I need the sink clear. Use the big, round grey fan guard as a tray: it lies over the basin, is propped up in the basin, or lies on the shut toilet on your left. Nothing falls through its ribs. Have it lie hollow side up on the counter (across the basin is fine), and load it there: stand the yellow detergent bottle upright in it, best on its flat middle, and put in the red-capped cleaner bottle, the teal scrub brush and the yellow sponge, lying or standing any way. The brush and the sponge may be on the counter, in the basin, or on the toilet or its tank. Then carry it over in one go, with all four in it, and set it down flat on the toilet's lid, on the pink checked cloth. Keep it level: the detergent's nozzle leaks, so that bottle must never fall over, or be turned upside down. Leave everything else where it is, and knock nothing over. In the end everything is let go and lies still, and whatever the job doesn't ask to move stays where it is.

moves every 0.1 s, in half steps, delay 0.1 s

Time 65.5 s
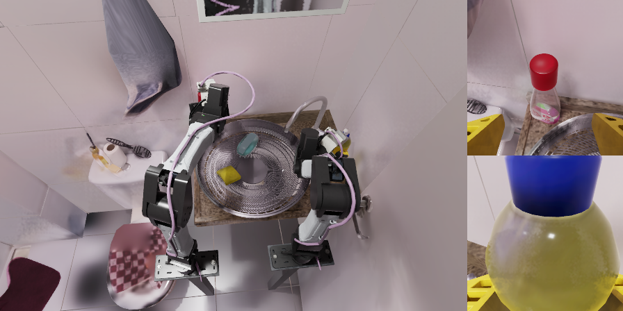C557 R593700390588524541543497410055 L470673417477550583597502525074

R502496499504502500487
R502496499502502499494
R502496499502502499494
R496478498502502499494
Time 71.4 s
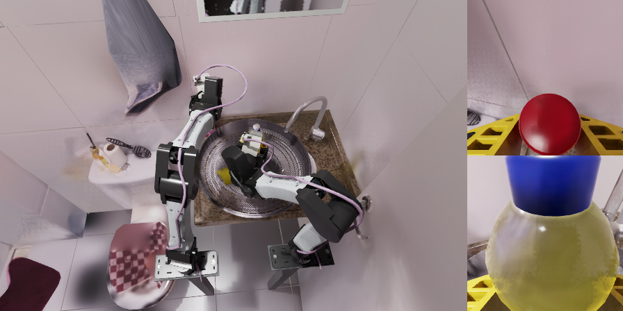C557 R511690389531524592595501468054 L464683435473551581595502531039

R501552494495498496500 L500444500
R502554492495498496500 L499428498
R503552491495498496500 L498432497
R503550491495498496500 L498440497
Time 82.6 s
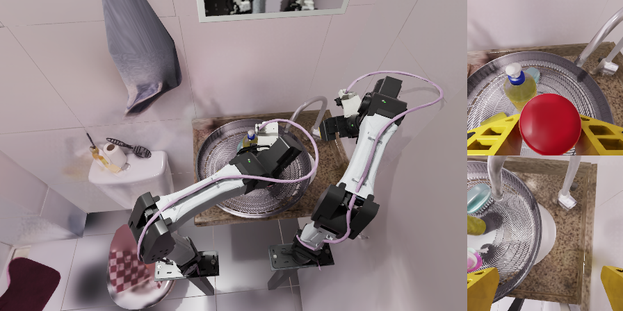C557 R573662379490585551598500519087 L521668369510553584599492493039

L565534553497508502500
L556542557495510503500
L537548545494508506500
L523554528494506506500
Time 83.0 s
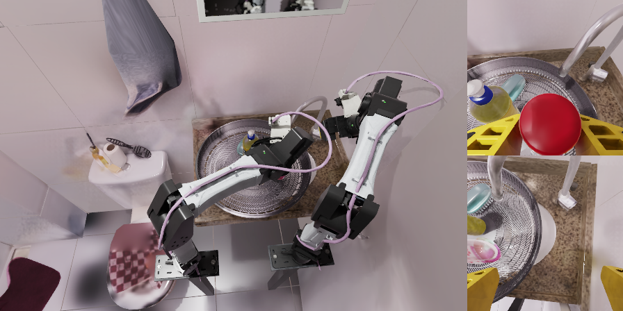C557 R573662379490585551598500519087 L530671377513552584599490491039

L515554509494506506500
L511558502494506506500
L504570500492504510500
L502576499491504513500
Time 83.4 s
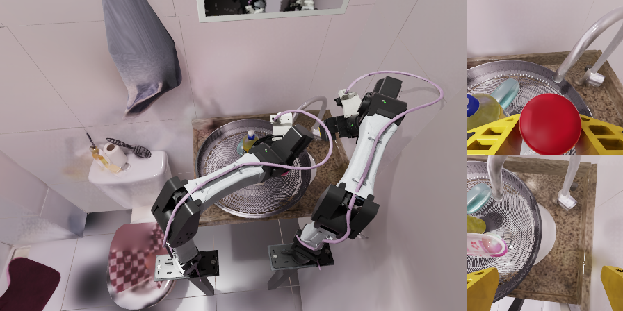C557 R573662379490585551598500519087 L532672379515551585599488489039

L502566499491504513500
L502556499492502510500
L502552499492502510500
L501552497490502511500
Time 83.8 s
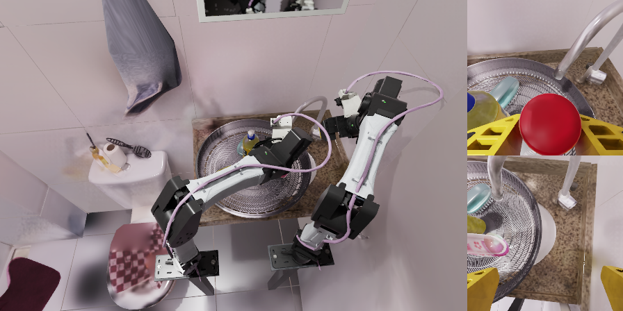C557 R573662379490585551598500519087 L532674379516550585599488489039

L499554498490502511523
L498556497490502514523
L498552497490502511514
L497546495491502513500
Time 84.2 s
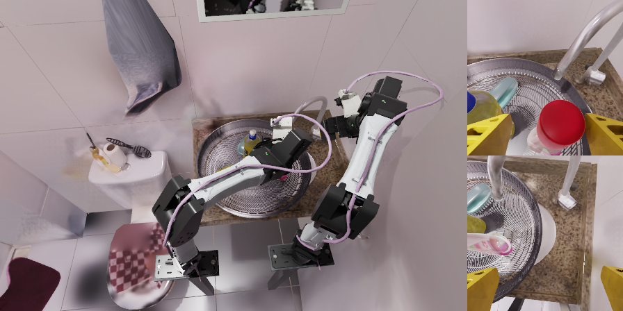C557 R573662379490585551598500519087 L533676380516551585599488489061

L494530494492502510500
L495514496494502506500
L490480470
L486454445
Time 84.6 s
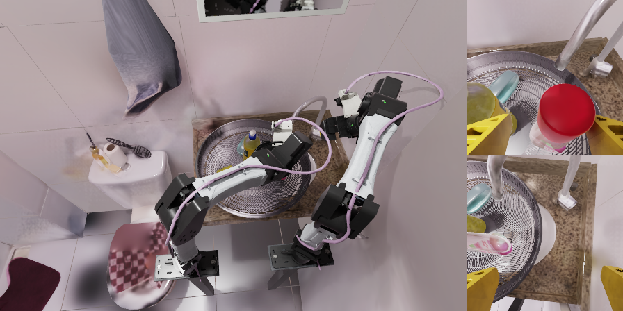C557 R573662379490585551598500519087 L533681379514554583599492488061

L467438434494502502500
L447418432492502495500
L440420448493500493500
L433450470486502493500
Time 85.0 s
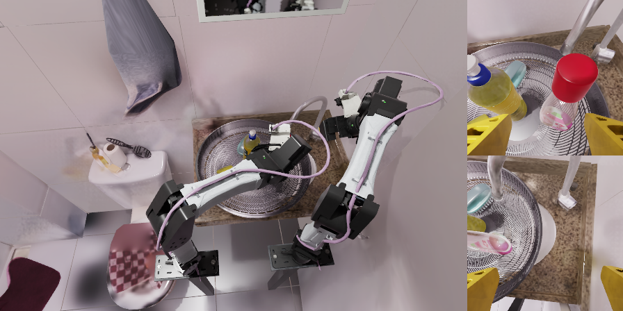C557 R573662379490585551598500519087 L529678372514558580599495486061

L427484490478506495500
L414508503470508498500
L438510497476510499500
L446518494476514499500
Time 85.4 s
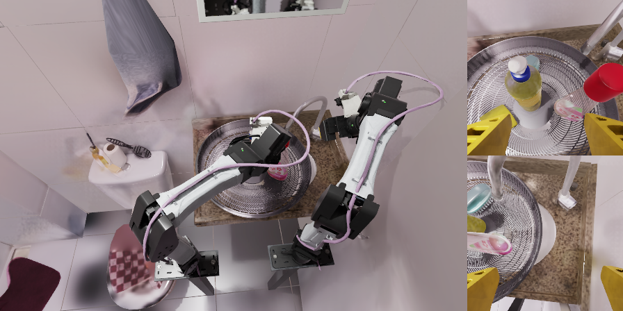C557 R573662379490585551598500519087 L514673372514566574599491489061

L447524499474518500500
L437528505471518500500
L447516503480514499500
L458516501479518497500
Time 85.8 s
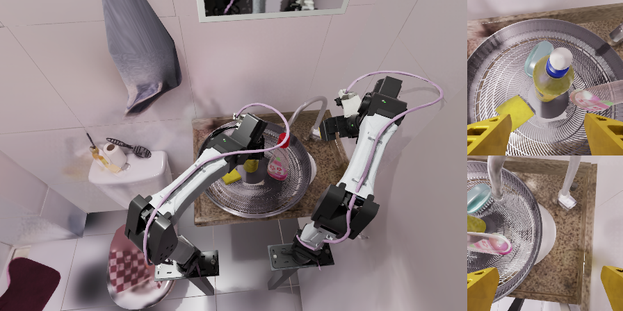C557 R573662379490585551598500519087 L503678375515576564599490488061

L458520506479518497500
L448526515475518497500
L459520514480514499500
L468520516480518499500
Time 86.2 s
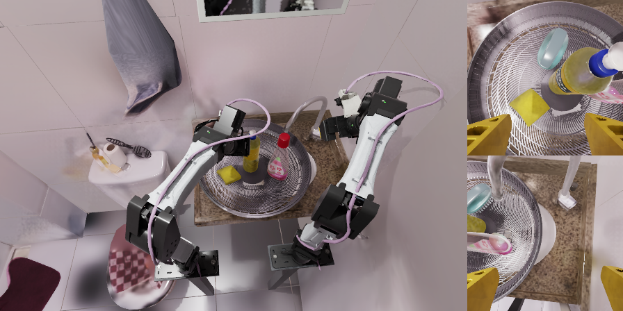C557 R573662379490585551598500519087 L493683378517583553598488486061

L466516522481518496500
L457516530480518494500
L463510524485514495500
L467512519483516496500
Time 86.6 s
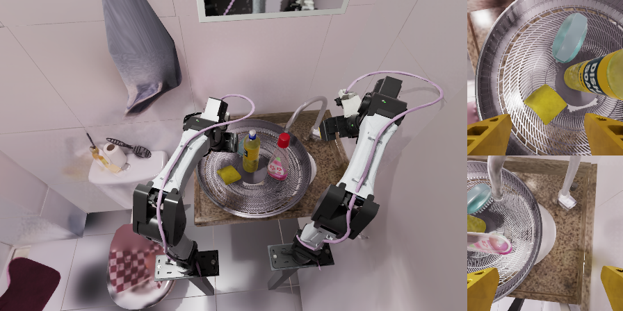C557 R573662379490585551598500519087 L484689383519589542598487485061

L465512520482518498500
L455518529479518497500
L461514521483514496500
L459516514481514496500
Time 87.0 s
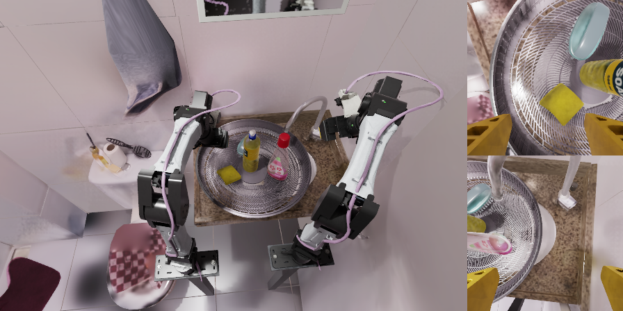C557 R573662379490585551598500519087 L475694388520593532597485482061

L460514512481516496500
L457514518481516496500
L458516513481514496500
L481506500486512497500
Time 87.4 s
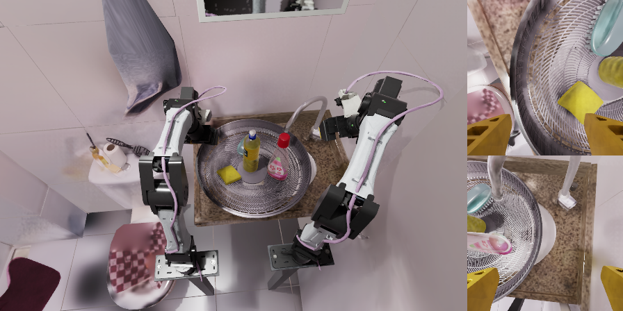C557 R573662379490585551598500519087 L468698392522595523596483480061

L491500497488512496500
L492496498490510495500
L489498505490508495500
L485502503491504497500
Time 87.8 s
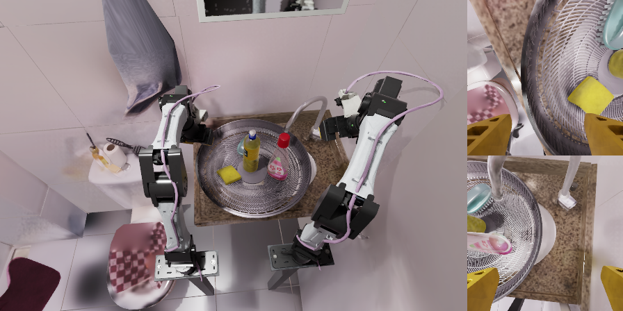C557 R573662379490585551598500519087 L462701394523596515595481477061

L490500499491504497500
L494498499492504495500
L494496502492504495500
L493498500492504495500
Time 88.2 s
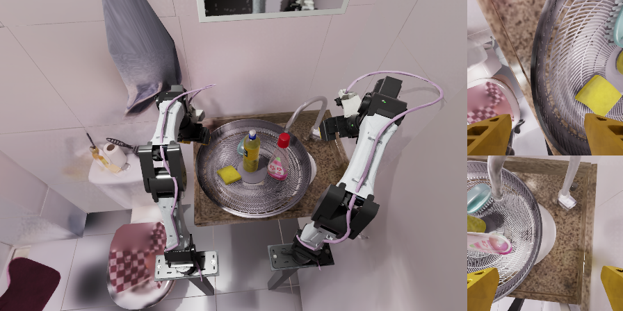C557 R573662379490585551598500519087 L459702395523597511595480476061

L494496499492504495500
L501494497495504496500
L505492497495502496500
L508490495
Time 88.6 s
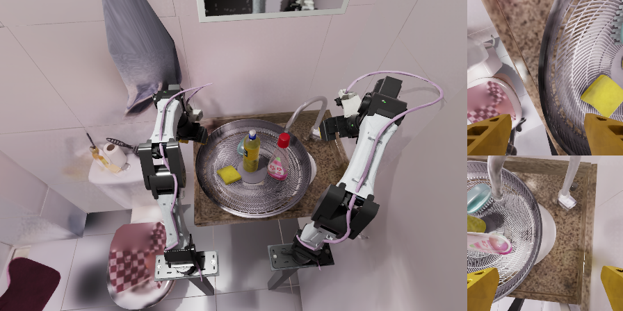C557 R573662379490585551598500519087 L457703396523597509595480475061

L507490496
L507492496
L508492497
L508492497
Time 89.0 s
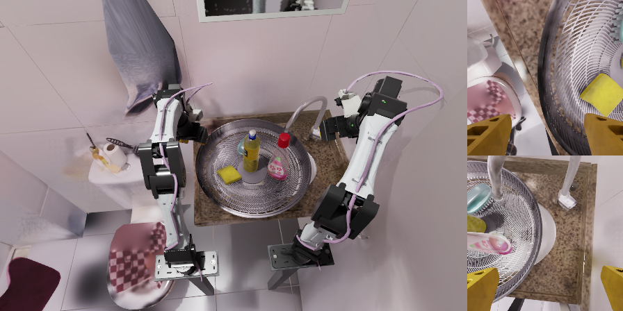C557 R573662379490585551598500519087 L457703396523597508595480475061

L505496497
L505498497
hold
hold
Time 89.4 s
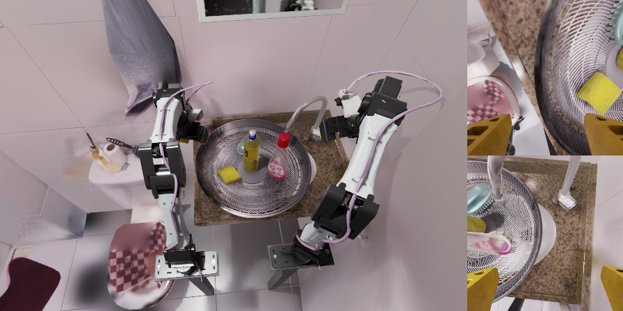C557 R573662379490585551598500519087 L458702395524597507594478475061

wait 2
L504522502
L507542503
L513572501500500500492
L515588505500498500492
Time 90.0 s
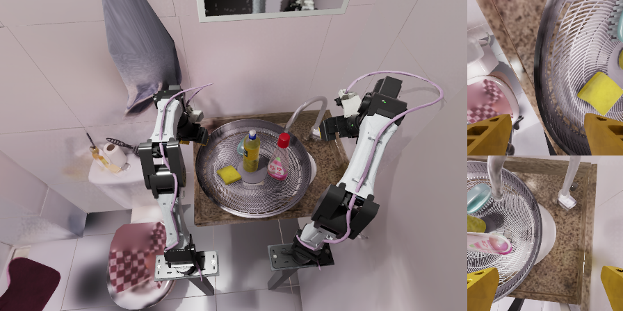C557 R573662379490585551598500519087 L458704395525597507594478476061

L515572509503500501495
L518568517506500501487
L519564519507498500487
L518558512506498501494
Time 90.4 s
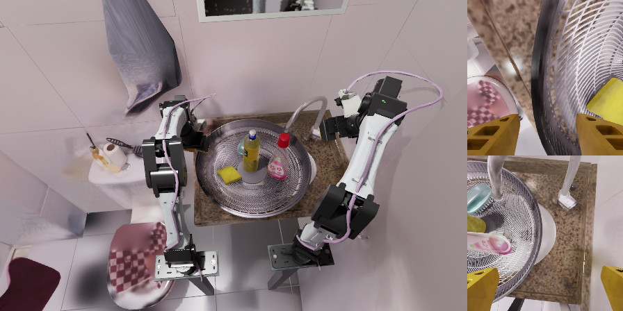C557 R573662379490585551598500519087 L460716395525597505594477476044

L515556509503498501490
L514548510503498501491
L512544507503498501495
L511536502
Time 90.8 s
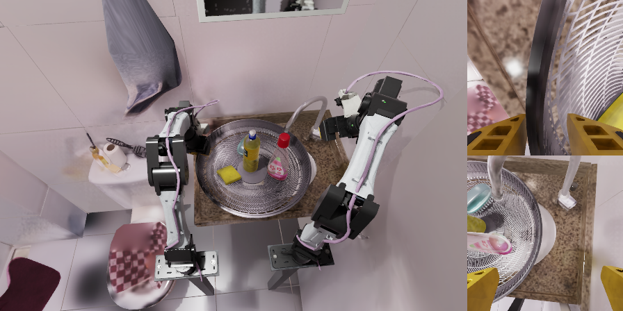C557 R573662379490585551598500519087 L462724396525597506594477475032

L507524500501498502488
L506514501501498502488
L504510500501498502484
L504510495500500500489
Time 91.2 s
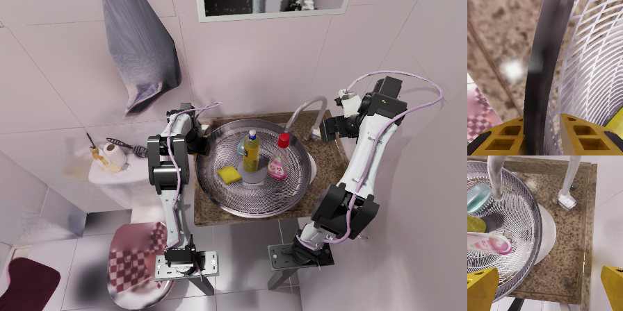C557 R573662379490585551598500519087 L463726397525597507594478476018

L504510495498500501484
L504506495498500501490
L507496496501500497493
L510488493500500493494
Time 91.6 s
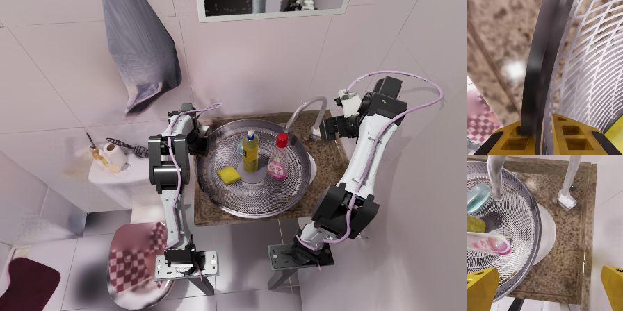C557 R573662379490585551598500519087 L462728397523597508595480476007

L513484491501500490494
L516478492500500488494
L518474491500500486494
L521468491501500483494
L521468491501500483494
L521468491501500483494
L521468491501500483494
L521468491501500483494
L522470490501500483494
L522470490502500484494
L523470492500500486494
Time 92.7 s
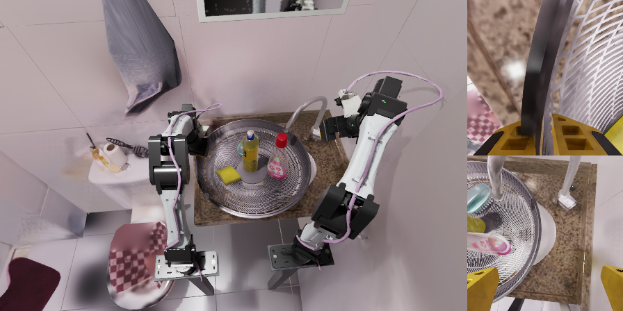C557 R573662379490585551598500519087 L462728397523597508595480476007

L524472496502502484494
L523474502502500484494
L521478503502500484494
L522480505503500486493
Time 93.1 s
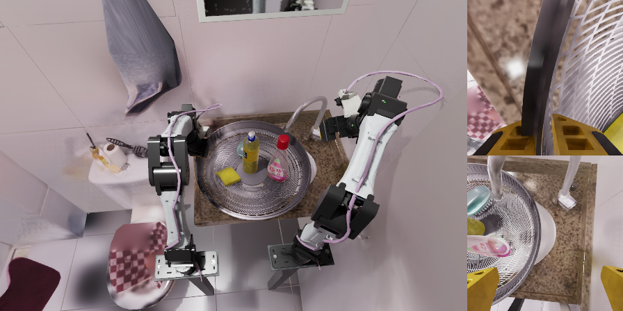C557 R573662379490585551598500519087 L462727395522597506595480476007

L523482506505500485493
L523482509505500485493
L521484510505500485493
L521484510505500485493
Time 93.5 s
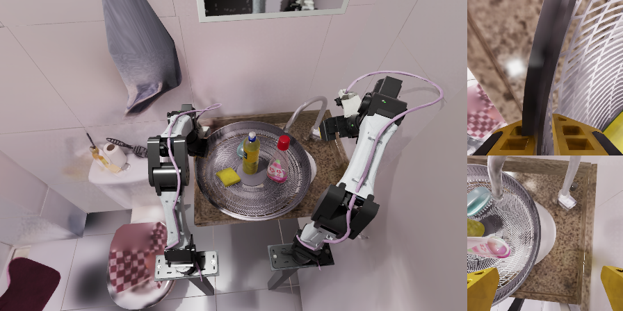C557 R573662379490585551598500519087 L462726394522597506595480476007

L523484509505500485493
L523486509505500485493
L523486509505500485493
L521488510505500485493
L523488509505500485493
L523492506503500486493
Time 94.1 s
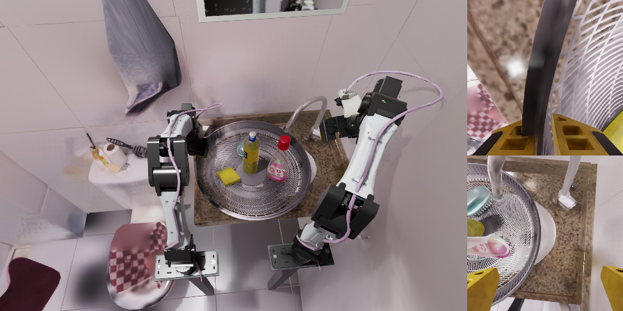C557 R573662379490585551598500519087 L462726395522597507595480476007

L522492505502502484493
L522494505502502484493
L521494503502502484493
L523496502500502486493
